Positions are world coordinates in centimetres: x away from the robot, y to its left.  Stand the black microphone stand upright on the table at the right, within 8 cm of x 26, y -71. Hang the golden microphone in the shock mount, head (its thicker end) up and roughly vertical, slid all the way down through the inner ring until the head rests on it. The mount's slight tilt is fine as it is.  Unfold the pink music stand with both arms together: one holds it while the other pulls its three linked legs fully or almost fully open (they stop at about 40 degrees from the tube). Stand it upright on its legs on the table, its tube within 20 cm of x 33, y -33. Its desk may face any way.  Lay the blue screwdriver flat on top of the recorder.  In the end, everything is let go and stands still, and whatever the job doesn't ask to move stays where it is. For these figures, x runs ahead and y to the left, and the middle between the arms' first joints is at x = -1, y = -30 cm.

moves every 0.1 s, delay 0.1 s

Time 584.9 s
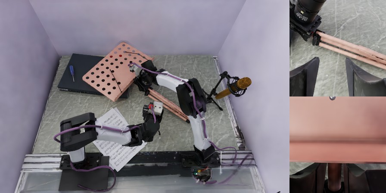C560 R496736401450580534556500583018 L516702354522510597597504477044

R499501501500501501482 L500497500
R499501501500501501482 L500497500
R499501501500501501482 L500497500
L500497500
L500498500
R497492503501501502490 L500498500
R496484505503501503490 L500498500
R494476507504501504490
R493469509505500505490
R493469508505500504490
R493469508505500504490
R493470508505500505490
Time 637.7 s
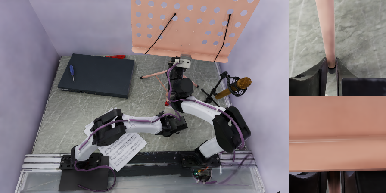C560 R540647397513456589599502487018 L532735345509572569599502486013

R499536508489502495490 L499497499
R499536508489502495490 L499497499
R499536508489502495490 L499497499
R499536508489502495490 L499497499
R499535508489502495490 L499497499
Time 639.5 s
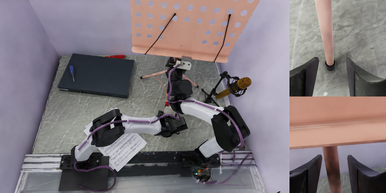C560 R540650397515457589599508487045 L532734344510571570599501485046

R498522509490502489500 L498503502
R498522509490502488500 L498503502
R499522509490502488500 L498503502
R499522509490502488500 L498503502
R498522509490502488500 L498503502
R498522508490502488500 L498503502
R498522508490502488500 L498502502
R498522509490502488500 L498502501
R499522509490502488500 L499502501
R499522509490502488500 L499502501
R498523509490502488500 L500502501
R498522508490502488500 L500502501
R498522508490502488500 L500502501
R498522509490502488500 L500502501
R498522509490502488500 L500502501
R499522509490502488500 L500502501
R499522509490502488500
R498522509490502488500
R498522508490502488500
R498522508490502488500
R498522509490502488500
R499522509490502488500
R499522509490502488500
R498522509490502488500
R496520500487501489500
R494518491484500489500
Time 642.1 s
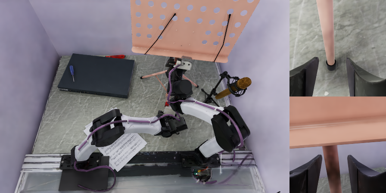C560 R540650397515458589599508487045 L532734344510571570599502485046

R494515480483497489500
R496510471483495489500
R500511468482493489500
R500516469480493487500
R500523471479492485500 L497500493493497499500
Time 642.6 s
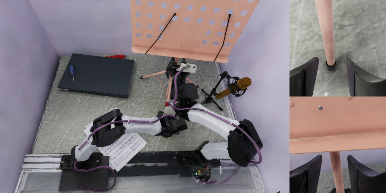C560 R539643384508463592599512496045 L532734344509571570599502485046

R499528473478492483500 L494501487485494497500
R498532479479493482500 L486501481481491495500
R497534485481495482500 L477502478480490494500
R495534495483497482500 L464496480486496495500
R495532501486499483500 L455487482493502495500
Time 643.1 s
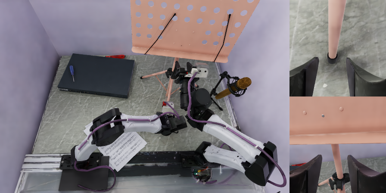C560 R540641373498471596599511505045 L527737339506581559600498493046

R497529505488500484500 L462479487498505494500
R498523504490501486500 L473472495503509491500
R498520504492501487500 L481474500505511492500
R499518503492501487500 L478481500505512495500
R499517503493501487500 L481483500505511497500
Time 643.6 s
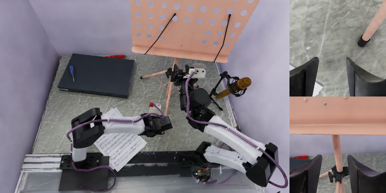C560 R539644373497475597600508505045 L512731336512580559599495487046

R499517504493501487500 L487485501505509497500
R500517504493501487500 L489486501504509497500
R500517504493501487500 L490488501504508498500
R500517504493501487500 L489489501504507498500
R500517504493501487500 L491489501504506498500
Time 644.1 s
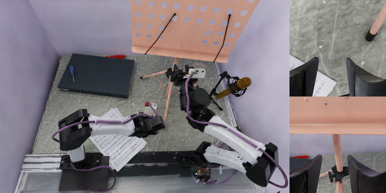C560 R539644373497475597600508505045 L508727336517578560598495479046

R500517504493501487500 L491490501503506498500
R500517504493501487500 L491490502503506499500
R500517504493501487500 L491491502503505499500
R499516503493501488500 L493492501503504498500
R499513502494500490500 L495494501502503498500
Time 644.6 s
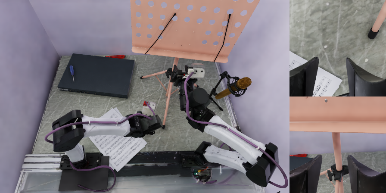C560 R539646373496478597600504505045 L506725336519577561597496475046

R499510502496500492500 L496496501502503498500
R499507502497500494500 L497496501502502498500
R499505502497500495500 L497496501501502498500
R499505501497500495500 L497496501501502498500
R499505501497500495500 L497496501501502498500
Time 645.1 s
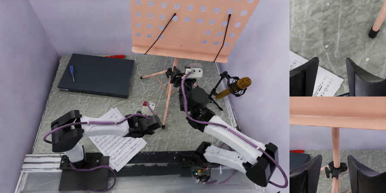C560 R539648373496480598600501505045 L506725336520576562597496474046

R499504501498500496500 L497496501501502498500
R499504501498500496500 L497496501501502498500
R499504501498500496500 L497496501501502498500
R499503501498500496500 L498496500
R499504501498500496500 L501497500
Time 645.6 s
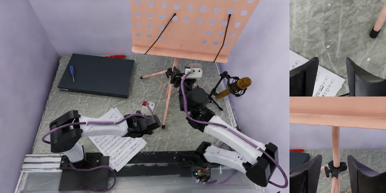C560 R539648373495480598600500505045 L504724336521576562596496473046

R499503501498500496500 L502499499
R499503502498500496500 L501501499
R499504502498500496500 L501502498
R499503501498500497500 L501502498
R499503501498500497500 L501502498
R499503501498500497500 L501502498
R500503501498500497500 L501502498
R499503501498500497500 L500502498
R499503501498500497500 L500502498
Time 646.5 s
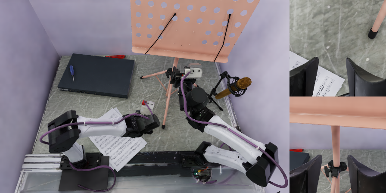C560 R539648373495481598600500505045 L505724336522575562596495473046

R499502501499500497500
R500502501499500497500
R500502501499500497500
hold
hold
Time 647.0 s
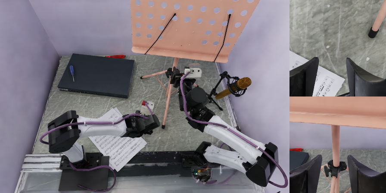C560 R539648373495481598600499505045 L505724336522575562596495472046

hold
hold
hold
hold
hold
hold
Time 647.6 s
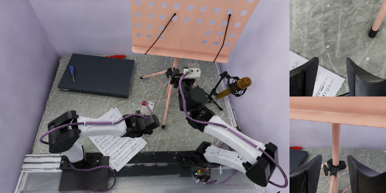C560 R539649373494482598600497505045 L505724336522575562596495472046

hold
R501497500
R501497500
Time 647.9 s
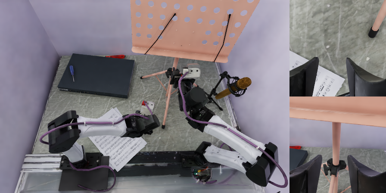C560 R539650373494482598600496505045 L505724336522575562596495472046

done
